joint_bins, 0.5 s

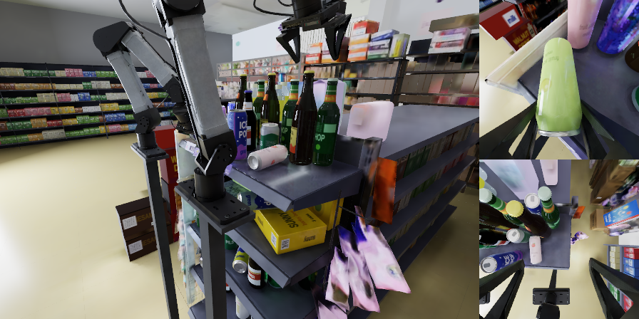R joints -13 77 99 -85 -7 -12, 272 -270 543, 46 2 -89, 2 -100 -1, 98. L joints -41 71 21 -35 -50 -75, 202 225 276, 55 53 -64, 63 -77 -10, 57. Camera -206 -600 482, 58 74 -34, 79 -61 0

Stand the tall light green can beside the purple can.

128 128 128 128 128 128 255 137 111 185 49 186 96 40
